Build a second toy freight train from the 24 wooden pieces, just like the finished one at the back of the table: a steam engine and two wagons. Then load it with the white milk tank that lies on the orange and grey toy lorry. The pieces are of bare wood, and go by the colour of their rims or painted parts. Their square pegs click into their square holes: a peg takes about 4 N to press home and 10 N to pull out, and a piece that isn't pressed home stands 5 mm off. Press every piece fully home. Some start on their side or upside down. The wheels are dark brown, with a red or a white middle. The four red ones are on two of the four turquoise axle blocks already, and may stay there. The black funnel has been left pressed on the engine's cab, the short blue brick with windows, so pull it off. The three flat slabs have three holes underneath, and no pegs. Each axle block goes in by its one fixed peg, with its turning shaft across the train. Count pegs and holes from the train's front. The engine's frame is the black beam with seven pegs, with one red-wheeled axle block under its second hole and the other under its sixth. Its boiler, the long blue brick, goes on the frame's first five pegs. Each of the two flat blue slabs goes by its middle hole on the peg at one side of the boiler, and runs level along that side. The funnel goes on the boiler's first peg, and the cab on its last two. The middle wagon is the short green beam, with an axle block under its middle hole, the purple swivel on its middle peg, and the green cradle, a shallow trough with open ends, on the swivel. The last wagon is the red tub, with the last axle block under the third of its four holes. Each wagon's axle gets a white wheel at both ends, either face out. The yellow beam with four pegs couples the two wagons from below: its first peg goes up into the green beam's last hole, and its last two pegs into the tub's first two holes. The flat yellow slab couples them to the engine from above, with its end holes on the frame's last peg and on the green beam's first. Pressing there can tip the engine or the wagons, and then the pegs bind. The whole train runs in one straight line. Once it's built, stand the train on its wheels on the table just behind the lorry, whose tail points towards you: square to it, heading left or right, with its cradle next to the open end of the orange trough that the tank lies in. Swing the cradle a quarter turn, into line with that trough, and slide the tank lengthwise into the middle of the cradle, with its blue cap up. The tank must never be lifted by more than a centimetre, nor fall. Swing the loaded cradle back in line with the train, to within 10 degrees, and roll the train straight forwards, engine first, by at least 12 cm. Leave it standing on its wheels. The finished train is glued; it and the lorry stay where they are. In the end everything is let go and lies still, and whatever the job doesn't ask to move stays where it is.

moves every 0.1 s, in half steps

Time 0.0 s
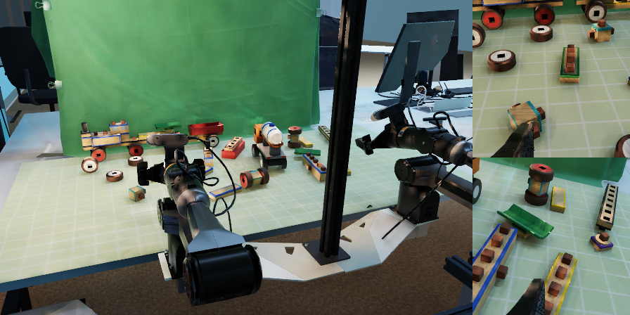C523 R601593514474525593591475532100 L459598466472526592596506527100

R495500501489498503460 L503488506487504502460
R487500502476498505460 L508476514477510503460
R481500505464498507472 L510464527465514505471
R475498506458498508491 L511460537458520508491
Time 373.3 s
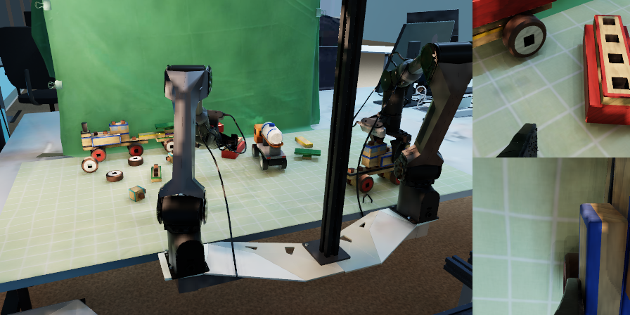C523 R614609513503600502458500591063 L488611553521542588597503476096

R498498503
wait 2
R503500502
R505502503
R505504503
R503506502
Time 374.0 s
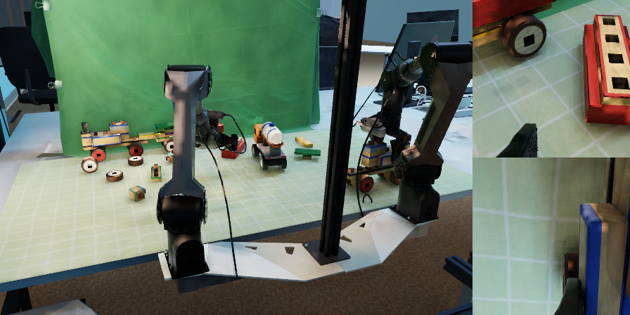C523 R614610514503600501459500591063 L488611553521542588597503476096

R503506499
R503508499
R505510496
R504512493
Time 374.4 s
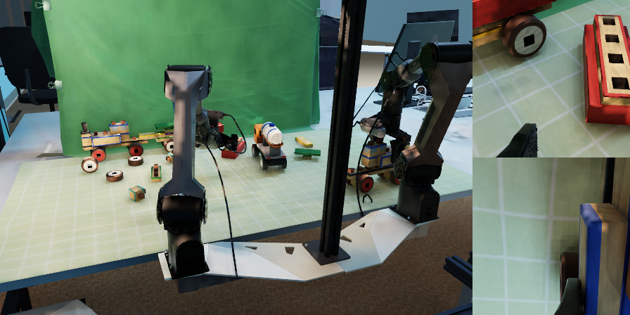C523 R614610514503600502459499591063 L488611553521542588597503476096

R504510493
R502508492
R502508492
R502508492
R502508492
R502508492
R502508492
R502506492
R501506494
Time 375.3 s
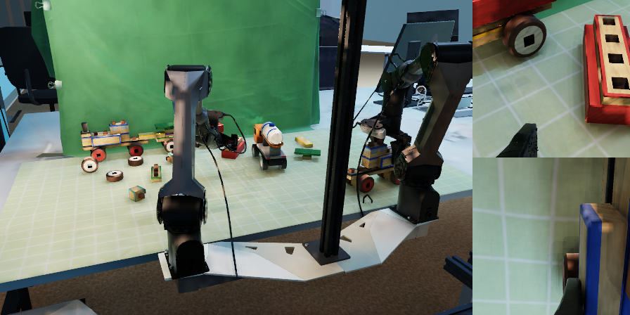C523 R614611514503600502459499591063 L488611553521542588597503476096

R500504496
hold
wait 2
R501500498498500503490
R503502499496498507490
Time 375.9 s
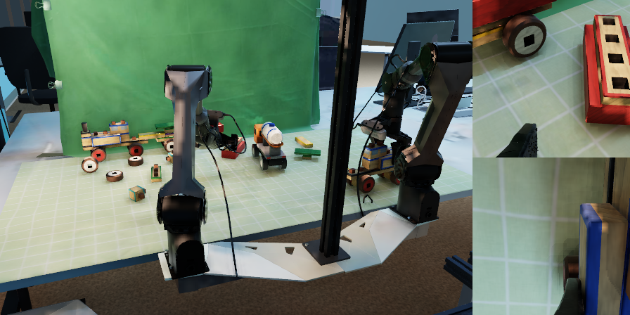C523 R614611514503600502459499591063 L488611553521542588597503476096

R501502498494500506490
R499504497495504504490
R498502496
R498504496496502502490
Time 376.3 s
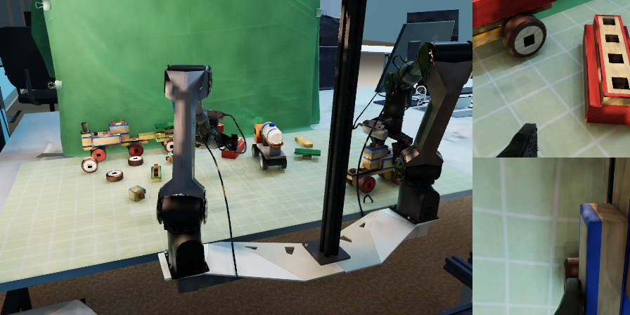C523 R615612514501600501458499591063 L488611553521542588597503476096

R499508490494502503490
R497514485490502501490
R497522477487500502490
R496532472483500502490
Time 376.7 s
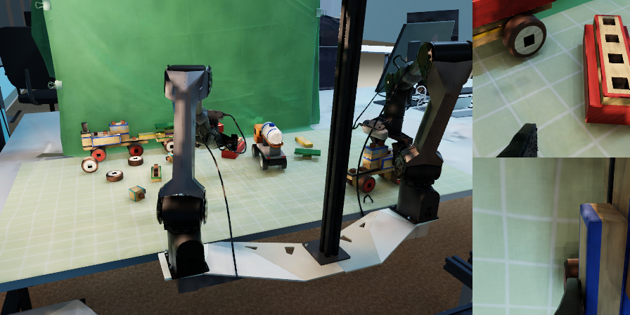C523 R615612514500600501458499591063 L488611553521542588597503476096

R496536467483500502490
R496540463481498501490
R497544454478498499490
R498550443473500498490
R497548445473502498490
R499544446473506498490
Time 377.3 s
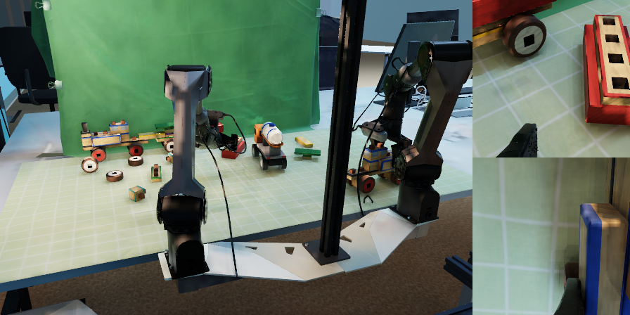C523 R614613513500600501458500591063 L488611553521542588597503476096

R500526465484506500490
R501514482490504501490
R502516480490502501490
R501518478487500502490
R500532461479500504490
R499542446472498504490
